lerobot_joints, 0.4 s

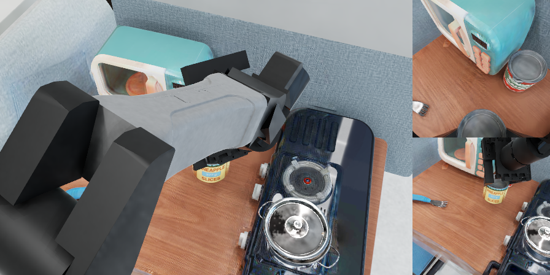R joints -16 101 68 -37 -39 -54, 370 -22 96, 42 54 -73, 72 -68 -8, 63. Camera 16 -144 649, 55 21 -81, 35 -94 0
{"j1.pos": -15.8, "j2.pos": 101.3, "j3.pos": 68.2, "j4.pos": -37.3, "j5.pos": -39.0, "j6.pos": -53.6, "grip.pos": 85}

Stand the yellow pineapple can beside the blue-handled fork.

{"j1.pos": -4.0, "j2.pos": 92.6, "j3.pos": 56.3, "j4.pos": -20.7, "j5.pos": -32.8, "j6.pos": -38.3, "grip.pos": 30}
